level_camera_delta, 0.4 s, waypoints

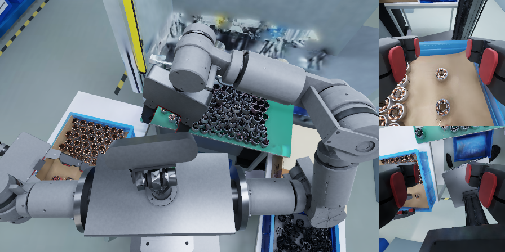R -74 739 371, -22 97 9, 90 23 -36, 106. L -437 970 207, 76 59 -29, -38 3 -93, 106. Base. Head 7 48. Camera 1216, 2 89 45, 100 -2 0

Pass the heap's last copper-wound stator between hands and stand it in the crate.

done
